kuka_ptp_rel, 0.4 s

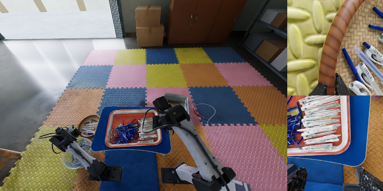R joints 29 77 90 -87 3 30, 224 -111 257, 26 10 -96, -1 -99 -10, 61. L joints 60 176 126 -28 28 10, 340 651 -226, 51 -8 -86, 60 -68 42, 9. Camera -51 -34 862, 63 4 -77, 3 -100 -2

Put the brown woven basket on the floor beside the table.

L: PTP_REL {A1 -0.01, A2 0.24, A3 0.67, A4 -0.53, A5 -0.10, A6 -0.11}
L: GRIP(0.0)
